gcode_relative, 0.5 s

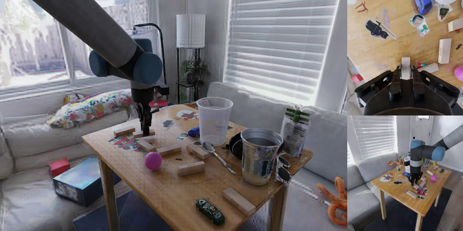R 556 128 35, -1 0 -100, -43 -90 1, 23. Camera 126 -455 388, 65 66 -39, 71 -71 -2

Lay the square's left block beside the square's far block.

G91 G1 X0.4 Y0.0 Z-0.4 A0.1 B-0.1 C0.1 S0.5
